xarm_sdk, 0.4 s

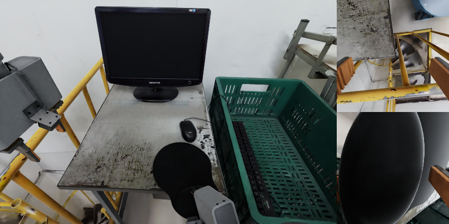R 452 -75 11, 64 25 -73, 68 26 69, 68. L 501 250 220, 1 0 -100, -99 17 -1, 68. Base. Camera 296 0 482, 75 1 -66, 0 -100 -1
right.set_servo_cartesian([452.0, -75.1, 10.7, 136.5, 0.0, 111.1])
right.set_gripper_position(845)
left.set_servo_cartesian([501.0, 250.3, 220.4, -179.5, 0.0, -99.7])
left.set_gripper_position(845)
base.move(0.0, 0.0, 0.0)

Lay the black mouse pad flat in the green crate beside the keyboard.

right.set_servo_cartesian([461.8, -72.2, 4.0, 136.1, 0.1, 111.0])
right.set_gripper_position(334)
left.set_servo_cartesian([501.1, 250.1, 220.2, -179.5, 0.0, -99.8])
left.set_gripper_position(843)
base.move(0.2, 0.0, 0.0)
